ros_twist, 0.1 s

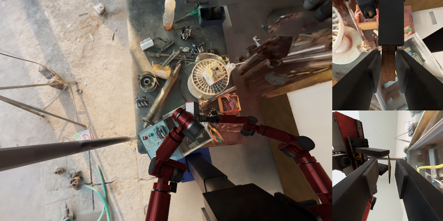R 476 44 222, 20 98 0, 1 0 -100, 25. L 485 78 236, -9 -49 -87, -98 18 0, 21. Camera 467 270 1009, 12 -2 -99, -18 -98 0

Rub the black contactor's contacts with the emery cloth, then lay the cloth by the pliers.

right_twist: {linear: {x: 0.001, y: 0.000, z: -0.003}, angular: {x: -0.03, y: 0.06, z: -0.07}}
right_gripper: {position: 0.000}
left_twist: {linear: {x: 0.000, y: 0.000, z: 0.000}, angular: {x: 0.00, y: 0.00, z: 0.00}}
left_gripper: {position: 0.019}
